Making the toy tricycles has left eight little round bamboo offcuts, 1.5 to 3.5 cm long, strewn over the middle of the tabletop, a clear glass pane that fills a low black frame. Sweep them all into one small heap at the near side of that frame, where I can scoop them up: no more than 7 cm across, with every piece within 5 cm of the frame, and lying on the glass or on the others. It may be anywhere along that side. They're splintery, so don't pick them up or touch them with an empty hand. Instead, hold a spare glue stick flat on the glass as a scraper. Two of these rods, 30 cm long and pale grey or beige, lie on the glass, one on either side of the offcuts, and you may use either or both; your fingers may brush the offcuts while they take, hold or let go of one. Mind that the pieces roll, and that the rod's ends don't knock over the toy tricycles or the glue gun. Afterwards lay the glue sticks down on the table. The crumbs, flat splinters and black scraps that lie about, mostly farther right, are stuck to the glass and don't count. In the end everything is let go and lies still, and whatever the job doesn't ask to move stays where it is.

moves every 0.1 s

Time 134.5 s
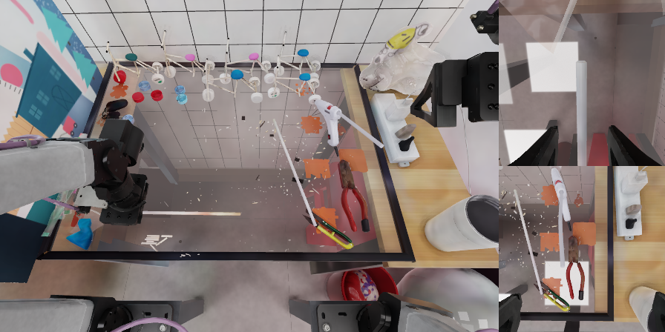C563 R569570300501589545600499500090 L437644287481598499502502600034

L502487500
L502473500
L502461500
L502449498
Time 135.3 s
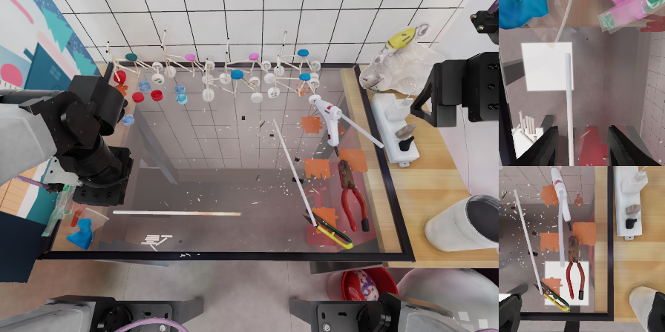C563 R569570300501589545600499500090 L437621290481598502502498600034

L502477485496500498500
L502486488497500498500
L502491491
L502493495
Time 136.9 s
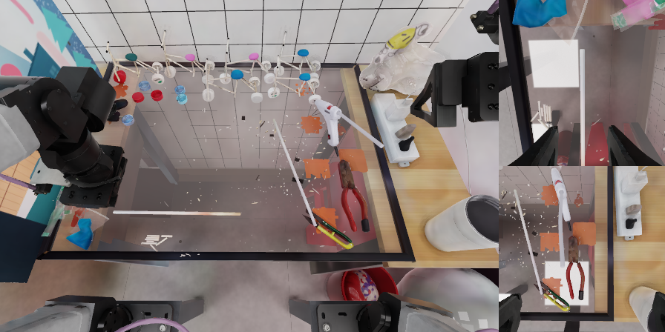C563 R569570300501589545600499500090 L437616287483599499502502600034

hold
hold
hold
hold
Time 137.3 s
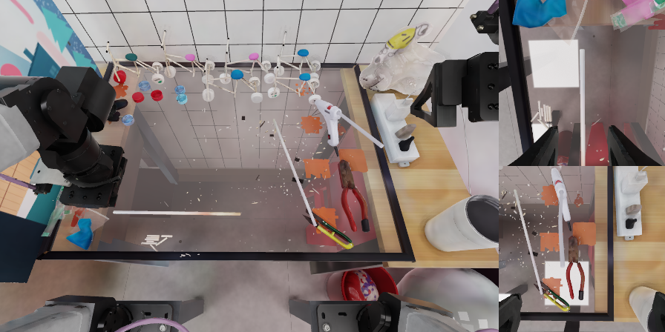C563 R569570300501589545600499500090 L437616287483599499502502600034

hold
hold
hold
hold
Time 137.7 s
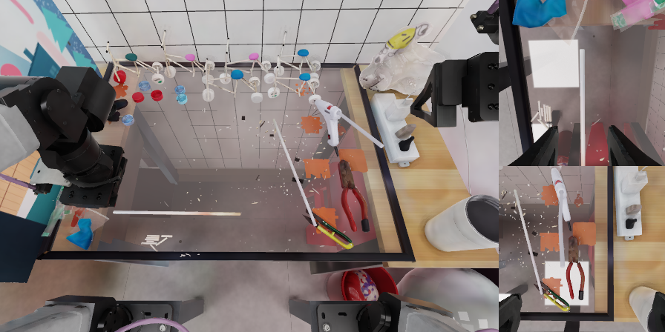C563 R569570300501589545600499500090 L437616287483599499502502600034

hold
hold
hold
hold
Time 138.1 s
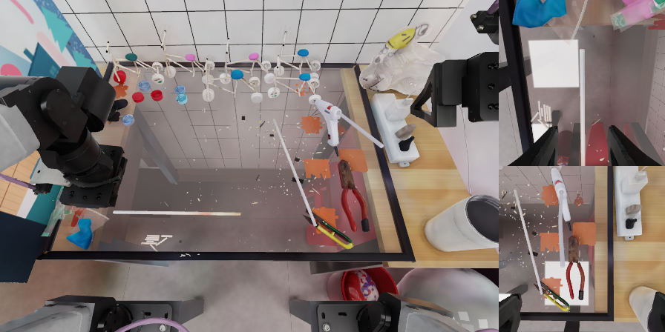C563 R569570300501589545600499500090 L437616287483599499502502600034

done
